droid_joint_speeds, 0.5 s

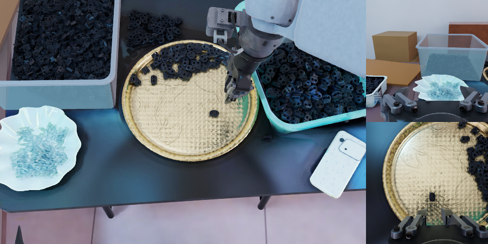R joints 42 48 -101 71 52 -30 -56, 563 -284 88, 5 17 -98, 94 -34 -1, 27. L joints 100 -76 -32 -129 -11 14 2, 416 194 144, 95 -18 -25, -18 -98 2, 90. Camera 165 -58 915, 40 -13 -90, -31 -95 0

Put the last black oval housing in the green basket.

[-0.12, 0.09, -0.01, -0.08, 0.05, 0.03, 0.09, 0.70, 0.00, 0.00, 0.00, 0.00, 0.00, 0.00, 0.00, 0.00]
